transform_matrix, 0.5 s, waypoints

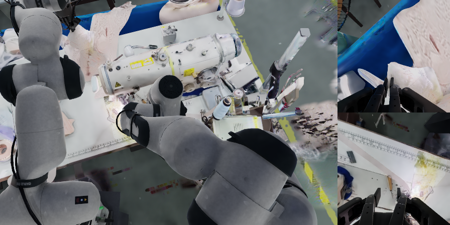R 400 71 103, 24 19 -95, -62 79 0, 40. L 775 455 72, 0 0 -100, -40 -92 1, 9. Camera -45 12 1139, 37 -1 -93, 3 -100 2
right matrix: -0.749 -0.617 0.242 0.400 -0.587 0.787 0.189 0.071 -0.307 0.000 -0.952 0.103; gripper: 0.040
left matrix: 0.916 -0.402 -0.004 0.775 -0.402 -0.916 -0.004 0.455 -0.002 0.005 -1.000 0.072; gripper: 0.009

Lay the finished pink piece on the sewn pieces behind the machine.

right matrix: -0.751 -0.614 0.244 0.412 -0.585 0.789 0.186 0.077 -0.307 -0.004 -0.952 0.065
left matrix: 0.916 -0.401 -0.002 0.774 -0.401 -0.916 -0.002 0.456 -0.001 0.003 -1.000 0.073; gripper: 0.040
